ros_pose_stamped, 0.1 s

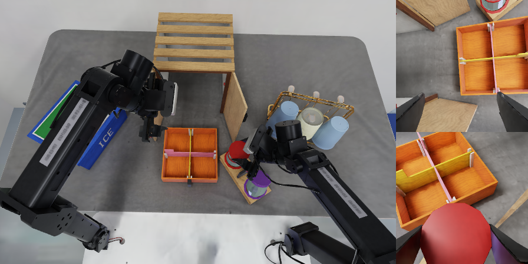R 261 -129 121, 29 65 -70, 89 -45 -4, 66. L 313 92 257, 21 -40 -89, -97 6 -25, 73. Camera 1 1 855, 40 0 -92, 2 -100 1
right_pose: {position: {x: 0.2609, y: -0.1285, z: 0.1206}, orientation: {x: -0.789, y: -0.479, z: -0.318, w: 0.217}}
right_gripper: {position: 0.0657}
left_pose: {position: {x: 0.3133, y: 0.0921, z: 0.2568}, orientation: {x: 0.649, y: -0.724, z: 0.226, w: 0.056}}
left_gripper: {position: 0.0731}

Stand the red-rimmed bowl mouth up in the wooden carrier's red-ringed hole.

right_pose: {position: {x: 0.2658, y: -0.1293, z: 0.1056}, orientation: {x: -0.792, y: -0.471, z: -0.325, w: 0.211}}
right_gripper: {position: 0.0398}
left_pose: {position: {x: 0.3169, y: 0.1262, z: 0.2744}, orientation: {x: 0.636, y: -0.739, z: 0.220, w: 0.027}}
left_gripper: {position: 0.0699}
